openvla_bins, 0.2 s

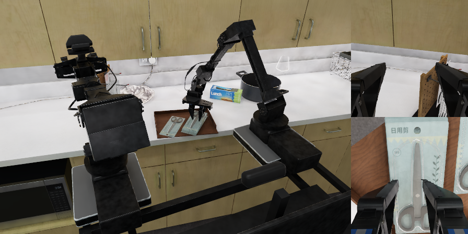R 107 7 1312, -6 87 49, -92 -24 31, 31. L -327 -194 847, -43 -51 74, 90 -22 37, 65. Camera 747, 0 -85 -53

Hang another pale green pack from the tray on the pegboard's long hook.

126 130 131 128 128 128 127 128 128 128 128 128 128 255
